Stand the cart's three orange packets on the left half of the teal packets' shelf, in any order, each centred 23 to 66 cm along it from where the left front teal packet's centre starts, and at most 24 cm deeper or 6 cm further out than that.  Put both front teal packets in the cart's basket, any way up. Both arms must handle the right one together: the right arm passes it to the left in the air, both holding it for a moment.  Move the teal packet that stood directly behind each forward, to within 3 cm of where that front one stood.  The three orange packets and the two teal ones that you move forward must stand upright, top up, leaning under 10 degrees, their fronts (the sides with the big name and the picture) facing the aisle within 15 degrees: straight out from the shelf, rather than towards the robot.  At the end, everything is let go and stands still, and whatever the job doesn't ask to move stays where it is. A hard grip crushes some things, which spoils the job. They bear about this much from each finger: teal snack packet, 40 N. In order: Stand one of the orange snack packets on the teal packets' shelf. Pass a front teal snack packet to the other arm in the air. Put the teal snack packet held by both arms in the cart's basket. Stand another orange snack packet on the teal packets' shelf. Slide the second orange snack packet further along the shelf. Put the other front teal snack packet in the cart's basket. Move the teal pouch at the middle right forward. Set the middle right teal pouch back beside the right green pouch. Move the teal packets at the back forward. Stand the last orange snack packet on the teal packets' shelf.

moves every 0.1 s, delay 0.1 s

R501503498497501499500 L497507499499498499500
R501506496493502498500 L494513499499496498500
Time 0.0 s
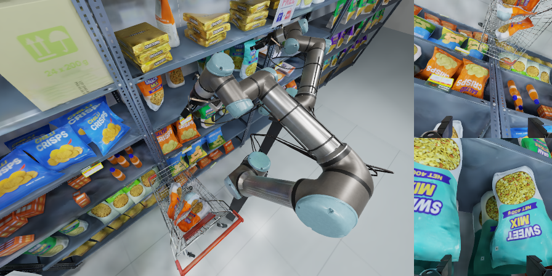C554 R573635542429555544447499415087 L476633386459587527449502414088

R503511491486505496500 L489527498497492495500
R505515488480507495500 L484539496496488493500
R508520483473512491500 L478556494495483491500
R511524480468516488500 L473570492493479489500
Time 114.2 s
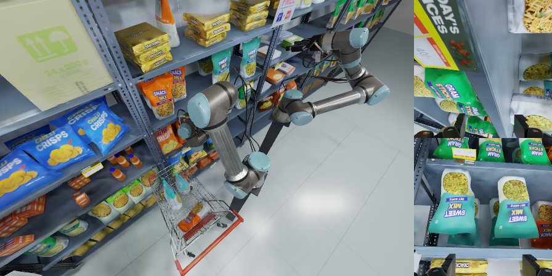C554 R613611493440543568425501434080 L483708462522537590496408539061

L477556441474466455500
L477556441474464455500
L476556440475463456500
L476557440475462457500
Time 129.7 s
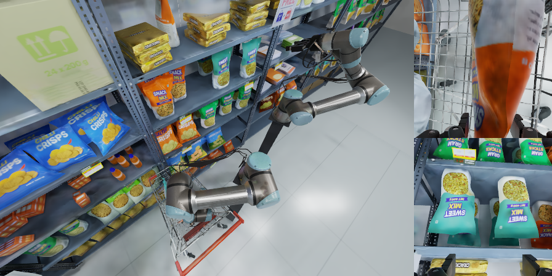C554 R613611493440543568425501434080 L456865318486598516564521426046

L496499504500500500461
L495492501501499498464
L494485499502498497464
L492471495504496495465
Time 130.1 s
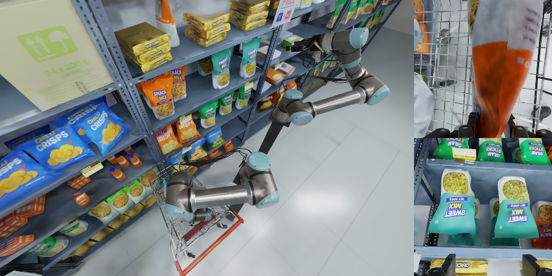C554 R613611493440543568425501434080 L455865319487598516564521426036

L489458492506494494490
L490443491507491493490
L490431491507488492466
L493429493506486493467
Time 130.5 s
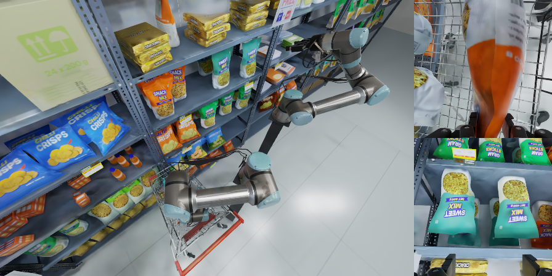C554 R613611493440543568425501434080 L453856318491598520569521430033

L495430494505486494468
L497441496504487495469
L498452497503490496469
L499467498502493497490
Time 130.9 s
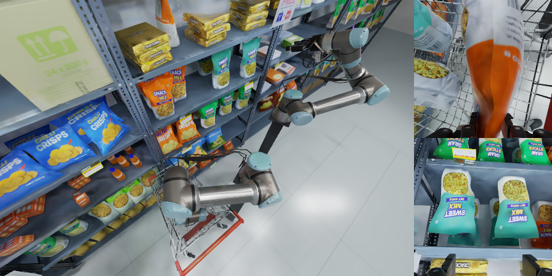C554 R613611493440543568425501434080 L451841316494597523577520439032

L499479498501496498490
L500488498
L500494498
L500497499
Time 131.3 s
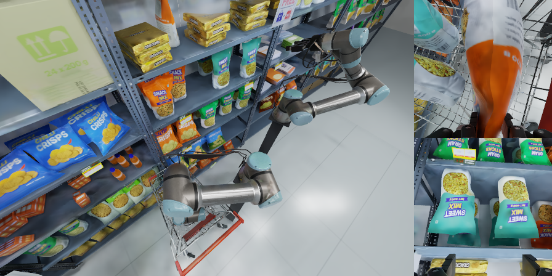C554 R613611493440543568425501434080 L451835316495597524580519443031

L500498499
hold
hold
hold
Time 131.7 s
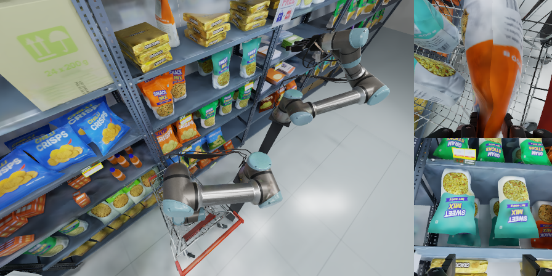C554 R613611493440543568425501434080 L451834316495597524580519443031

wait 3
L499492500500499500490
L499485499501497500490
L498468499502496500490
L498453499503494500490
L497432503505494502490
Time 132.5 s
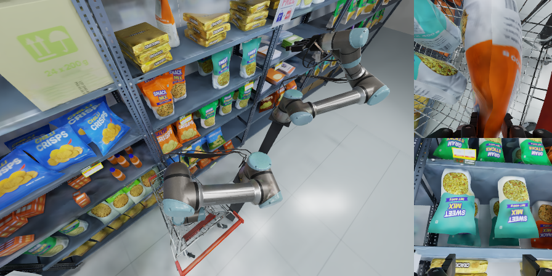C554 R613611493440543568425501434080 L451830316494597525581519445031

L496416506506495503490
L495402514506499505490
L494394521506503507490
L493391532505510510490
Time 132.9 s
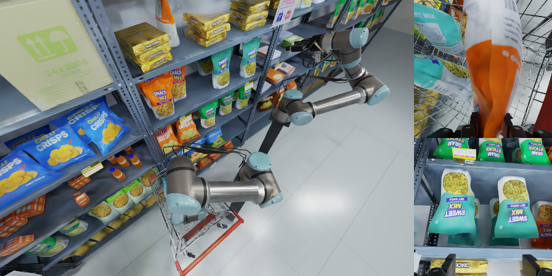C554 R613611493440543568425501434080 L450812317491595529583523449031

L492390541504515513490
L495394553503523515490
L497397561501529517490
L502403571500536518490
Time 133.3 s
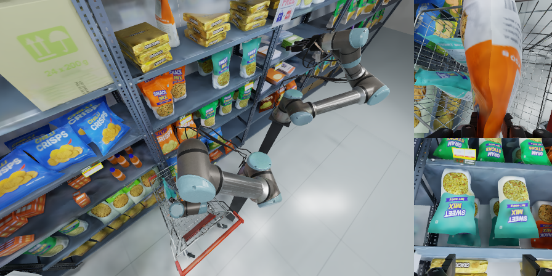C554 R613611493440543568425501434080 L448786326485593533574533441031

L507407577498540520490
L512412583498544521490
L515416586498546523490
L519418589500546524490
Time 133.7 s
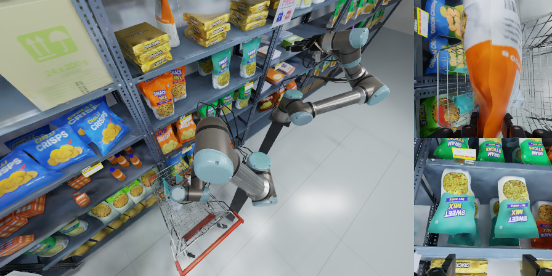C554 R613611493440543568425501434080 L449763343482591538546542421031

L522420590501547524490
L525421590503546525490
L527421590505546525490
L530421589507544526490
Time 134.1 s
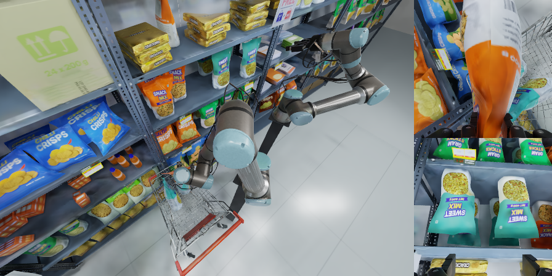C554 R613611493440543568425501434080 L453743365480587545504547412031

L532421589508544526490
L535420588510543527490
L537420587511542527490
L539419585513541526490
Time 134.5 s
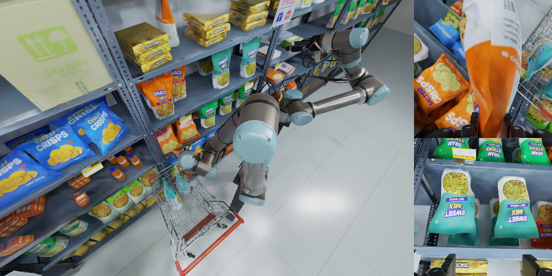C554 R613611493440543568425501434080 L460724386481579558462549421031

L541419584514540526490
L543418582515539526490
L545418581516539526490
L546416580517538526490
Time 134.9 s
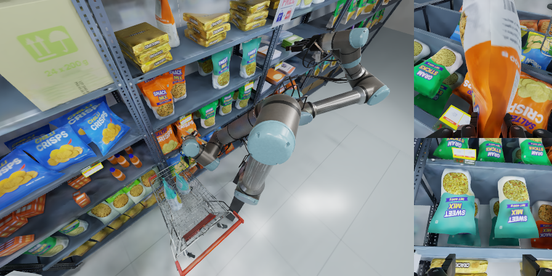C554 R613611493440543568425501434080 L469705406487568572429544445031

L548415578517538525490
L550414576518537525490
L552413574518536525490
L554413572519536524490
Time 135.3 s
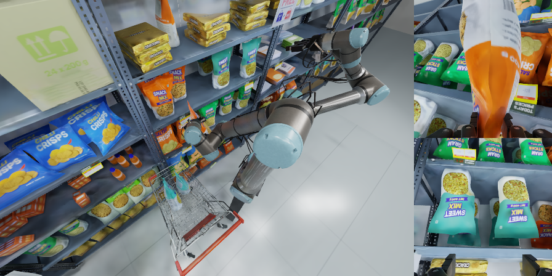C554 R613611493440543568425501434080 L480685425498556583408532476031

L555413570520535524490
L553417564519533523490
L550422559519530522490
L544433550516526519490
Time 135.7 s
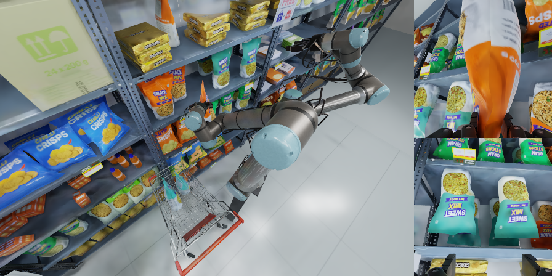C554 R613611493440543568425501434080 L493665441513543589401514508031

L539442542515522517490
L531454532512517513490
L524464525509513510490
L516476516506509506490
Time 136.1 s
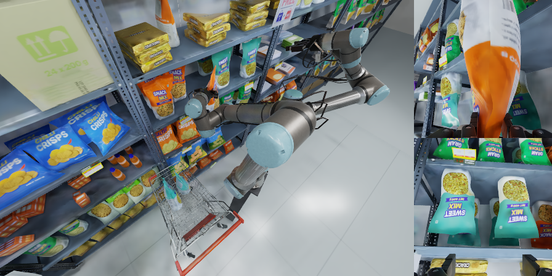C554 R613611493440543568425501434080 L502651452525535590404498527031

L510485510504505504490
L506492506502503502490
L503496504
L502498502
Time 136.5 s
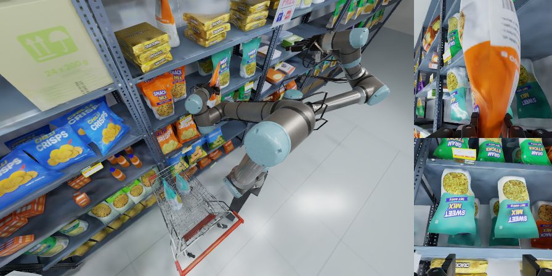C554 R613611493440543568425501434080 L505647455528533590406493532030

L501498502
hold
hold
hold
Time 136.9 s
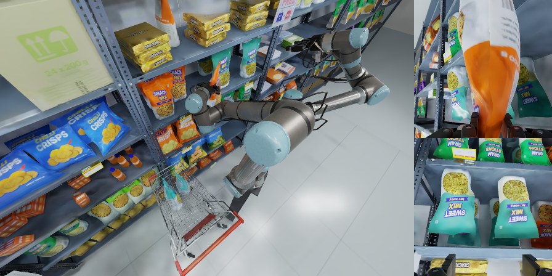C554 R613611493440543568425501434080 L505646455529532590406493533030

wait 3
L498501505500503501490
L496501510500506502490
L491501521500512503490
L486501530501516504490
L476502542501518503490
L468504551501519503490
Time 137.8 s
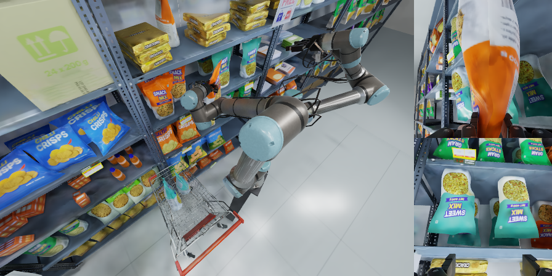C554 R613611493440543568425501434080 L504646460536533587409490541030

L458507556500515501490
L452510558499511499490
L452514553498507498490
L455518548497504498490
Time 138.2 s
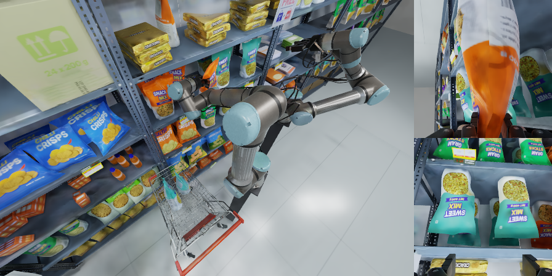C554 R613611493440543568425501434080 L495647473547533582416489552030

L465521537497502498490
L474523528
L483518517
L490513510
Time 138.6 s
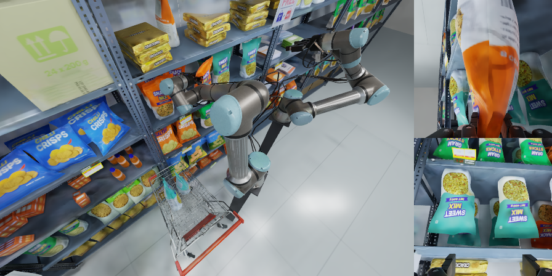C554 R613611493440543568425501434080 L486652483549534580417491555030

L494507505
L497504502
L498502501
hold
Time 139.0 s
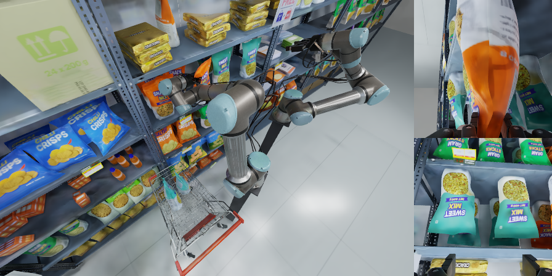C554 R613611493440543568425501434080 L484654484549535580417492555030

hold
hold
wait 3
L500499499500500500527
L500499499500500500527
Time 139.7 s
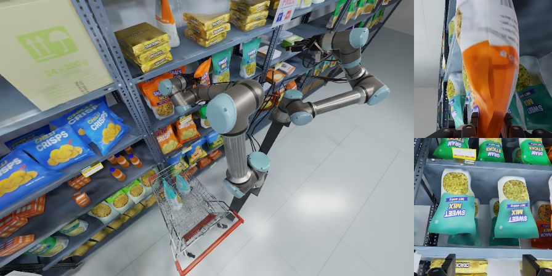C554 R613611493440543568425501434080 L484655484549535580417492555030

L500499499500500500527
L500499499500500500527
L497497493500500500526
L493495488500500500510
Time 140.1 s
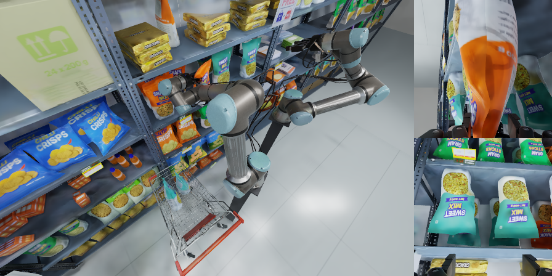C554 R613611493440543568425501434080 L484654484549535580417492555052

L485490476
L479486465
L470479452
L463474442
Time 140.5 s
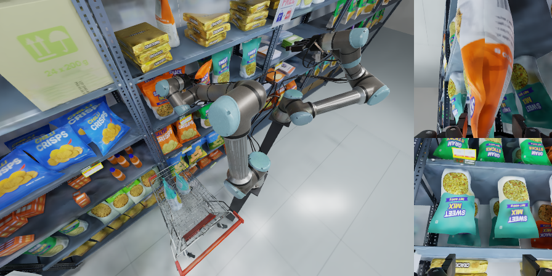C554 R613611493440543568425501434080 L481652479549535580417492555057

L472495440492495506500
L483518441484489513500
L501546457477480518500
L515570472473472521500
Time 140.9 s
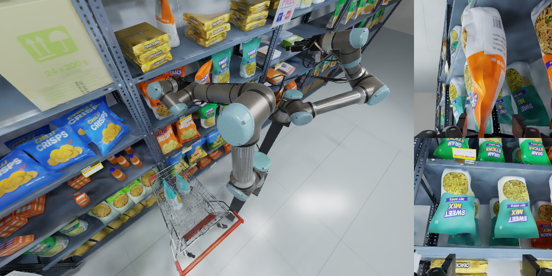C554 R613611493440543568425501434080 L474650466545541580415491552057

L525579489476465520500
L530581501481460519500
L534575509490456515500
L536569514498454512500
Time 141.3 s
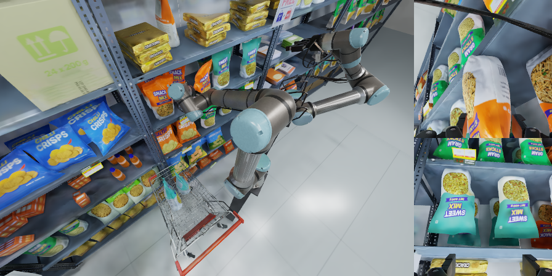C554 R613611493440543568425501434080 L480668462516563576407485532057

L540560516507454507500
L544552517513455504500
L548544518519457500500
L551540518523459497500
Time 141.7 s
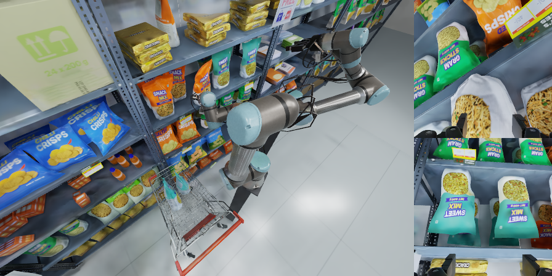C554 R613611493440543568425501434080 L489684466481562576403477495057

L553536521528462494500
L554533522531463492500
L541533530530469492500
L527533537528474493500
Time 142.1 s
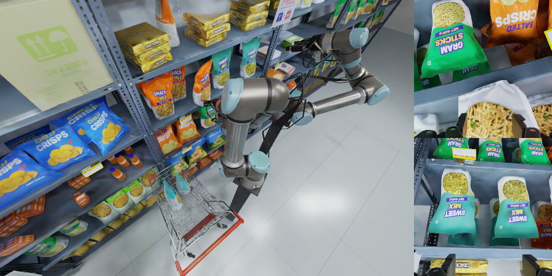C554 R613611493440543568425501434080 L501694473458548577410485460057

L506528538520482495500
L488524538513489497500
L477517529507494498500
L470511520504497499500
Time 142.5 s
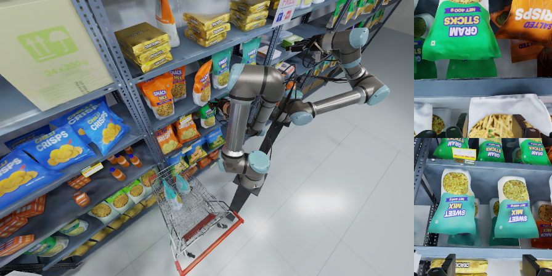C554 R613611493440543568425501434080 L504700481446535577418498443057

L466507513
L465504509
L465503508
L465502509
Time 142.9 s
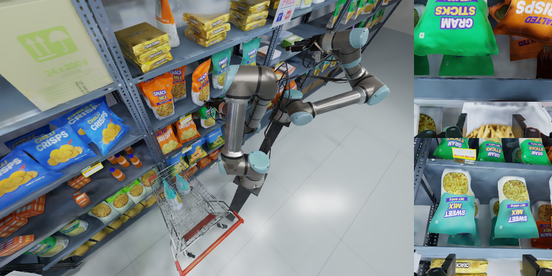C554 R613611493440543568425501434080 L497702486445534577419500442057

L466502510
L467502512
L472502515
L477502517
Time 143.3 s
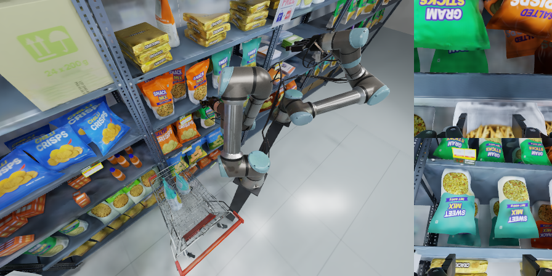C554 R613611493440543568425501434080 L489702488445534577419500442057

L484502514
L490502510
L495502506
L498502503
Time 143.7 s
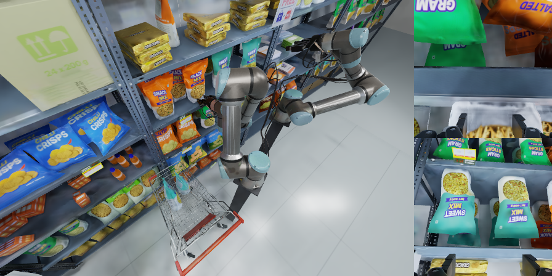C554 R613611493440543568425501434080 L484702491445533577419500442057

L499502501
hold
hold
hold
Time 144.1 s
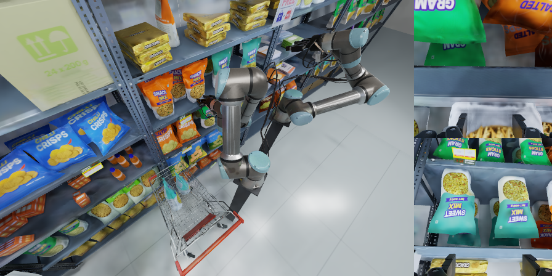C554 R613611493440543568425501434080 L484702492445534577419500442057

hold
hold
hold
L505497494500500500532
L510495488500500500532
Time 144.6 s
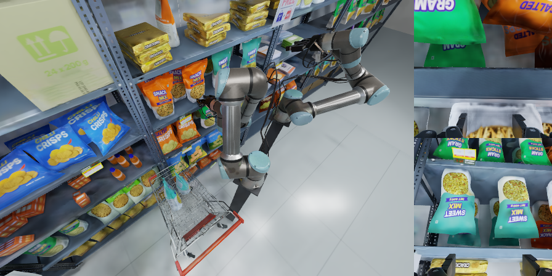C554 R613611493440543568425501434080 L484703492445534576419500442057

L517488475500500500532
L523482464500499500532
L522467450499495501524
L519455439498492501508
